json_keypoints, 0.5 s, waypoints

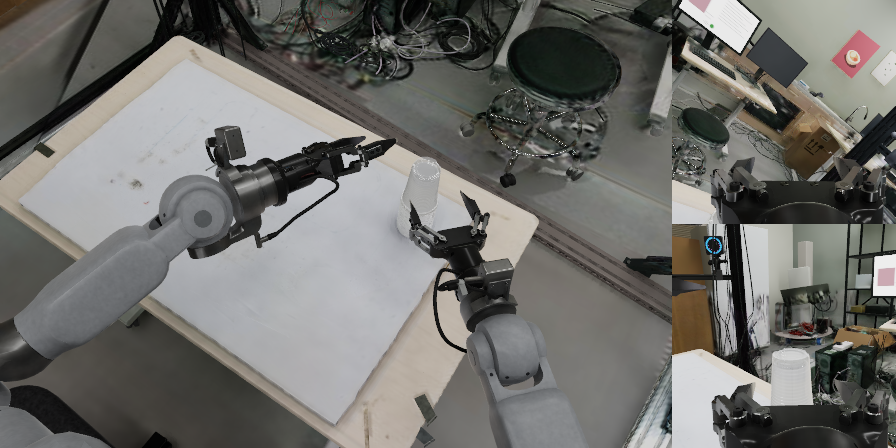R 647 195 190, 68 71 -17, 73 -69 0, 88. L 599 293 325, 91 -40 -14, -22 -73 64, 88. Camera 92 27 1004, 44 29 -85, 56 -83 0
{"right": {"points": [565.2, 108.7, 210.2, 607.5, 231.6, 189.6, 685.8, 157.4, 189.9]}, "left": {"points": [490.3, 340.7, 341.2, 587.2, 253.6, 359.2, 611.0, 332.3, 289.9]}}

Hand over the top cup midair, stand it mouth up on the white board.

{"right": {"points": [599.1, 148.1, 201.7, 641.0, 271.1, 181.2, 719.5, 197.1, 181.6]}, "left": {"points": [490.3, 340.7, 341.1, 587.1, 253.5, 359.3, 611.1, 332.4, 289.8]}}
